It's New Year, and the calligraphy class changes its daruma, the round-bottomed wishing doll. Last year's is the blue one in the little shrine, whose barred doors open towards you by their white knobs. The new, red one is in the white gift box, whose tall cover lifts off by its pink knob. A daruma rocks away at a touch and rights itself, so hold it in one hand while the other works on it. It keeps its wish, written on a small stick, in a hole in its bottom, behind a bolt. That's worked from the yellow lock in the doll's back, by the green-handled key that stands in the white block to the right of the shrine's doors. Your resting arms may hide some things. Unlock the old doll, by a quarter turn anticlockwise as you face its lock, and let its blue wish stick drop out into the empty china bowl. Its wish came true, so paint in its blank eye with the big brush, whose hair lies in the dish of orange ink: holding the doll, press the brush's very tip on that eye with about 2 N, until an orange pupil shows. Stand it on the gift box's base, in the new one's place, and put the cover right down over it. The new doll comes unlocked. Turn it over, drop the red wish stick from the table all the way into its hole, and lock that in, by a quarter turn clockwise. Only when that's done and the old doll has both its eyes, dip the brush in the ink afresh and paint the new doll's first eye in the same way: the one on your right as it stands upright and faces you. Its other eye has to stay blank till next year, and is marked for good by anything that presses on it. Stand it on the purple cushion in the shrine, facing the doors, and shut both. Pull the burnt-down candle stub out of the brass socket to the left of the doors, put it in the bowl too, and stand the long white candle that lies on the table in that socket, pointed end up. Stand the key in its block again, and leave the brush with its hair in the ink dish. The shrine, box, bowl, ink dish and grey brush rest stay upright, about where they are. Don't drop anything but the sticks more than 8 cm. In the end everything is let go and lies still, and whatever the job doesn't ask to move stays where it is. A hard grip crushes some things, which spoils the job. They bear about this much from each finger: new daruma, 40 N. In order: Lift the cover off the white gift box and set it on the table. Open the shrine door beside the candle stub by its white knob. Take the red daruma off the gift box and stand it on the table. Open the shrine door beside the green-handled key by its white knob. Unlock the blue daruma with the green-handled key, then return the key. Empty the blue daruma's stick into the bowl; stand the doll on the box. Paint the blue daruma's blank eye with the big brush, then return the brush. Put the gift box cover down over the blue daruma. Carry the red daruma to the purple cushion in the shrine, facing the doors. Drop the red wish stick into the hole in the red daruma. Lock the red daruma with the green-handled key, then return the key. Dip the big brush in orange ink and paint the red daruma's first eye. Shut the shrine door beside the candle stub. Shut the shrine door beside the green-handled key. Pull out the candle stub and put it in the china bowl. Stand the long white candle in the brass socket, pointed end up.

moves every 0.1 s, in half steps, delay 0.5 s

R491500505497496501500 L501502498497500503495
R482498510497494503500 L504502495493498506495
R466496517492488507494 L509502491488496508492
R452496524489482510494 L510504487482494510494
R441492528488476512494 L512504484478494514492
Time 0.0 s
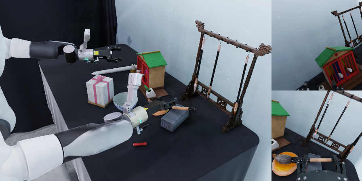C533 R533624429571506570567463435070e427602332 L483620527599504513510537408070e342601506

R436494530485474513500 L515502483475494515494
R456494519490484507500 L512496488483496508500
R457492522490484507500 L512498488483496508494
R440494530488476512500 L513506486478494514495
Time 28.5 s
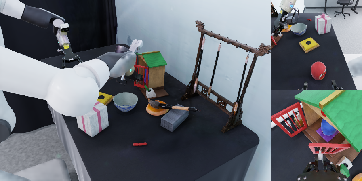C533 R502639491524573564594499466013e461574375 L421636515539562432414500450068e333554534

R504504482498468479500
R504504482498468479500
R507504481500470480500
R508504482501470478500
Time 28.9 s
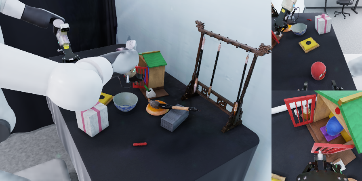C533 R502639487520572567598483489014e464569371 L421636515539562432414500450068e333554534

R509506484501476483500
R509506486501480487500
R507506490501486489500
R505506494501492494500
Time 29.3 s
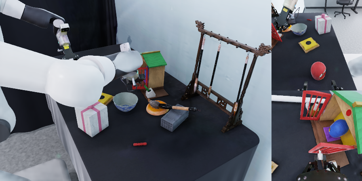C533 R503638485515569571595469510014e465566368 L421636515539562432414500450068e333554534

R503506495499498497514
R502506496498500499507
R502506496
R500508496
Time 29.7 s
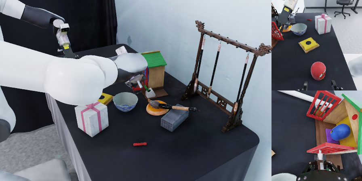C533 R504638482510566575586457526014e466564367 L421636515539562432414500450068e333554534

R500510496e497510497
R499508497
R499506497
R501502498499500502511
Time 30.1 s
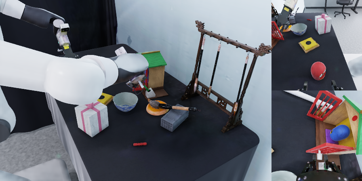C533 R505638482510565575585456527022e466564366 L421636515539562432414500450068e333554534

R501502498500500500511
R500492491500500500507
R496486485
R501480478495504496500
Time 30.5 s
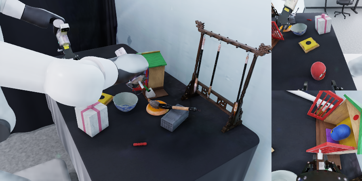C533 R505638482510566575585456528021e466564366 L421636515539562432414500450068e333554534

R502474477492506494500
R502476481484508491500
R507480485478512485500
R505484498474512484500
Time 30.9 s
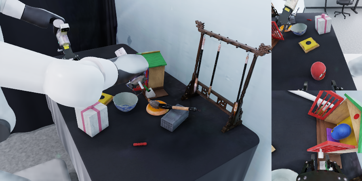C533 R504638481509566575586456528031e466564365 L421636515539562432414500450068e333554534

R506490507473514483500
R503492512473514481500
R500494513473512483500
R501494512471512482500
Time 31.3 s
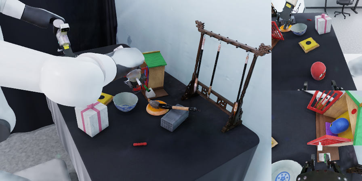C533 R505635475518572567585455527031e467560362 L421636515539562432414500450068e333554534

R506492511471514482500
R503494512476512485500
R501494512480510486500
R501496507484508491500
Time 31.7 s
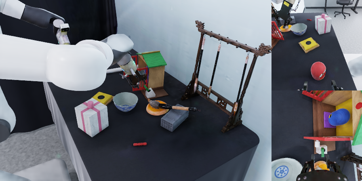C533 R507635474535582545582450527031e467555372 L421636515539562432414500450068e333554534

R500496509490504493500
R502496505495502496500
R498496504
R502498501
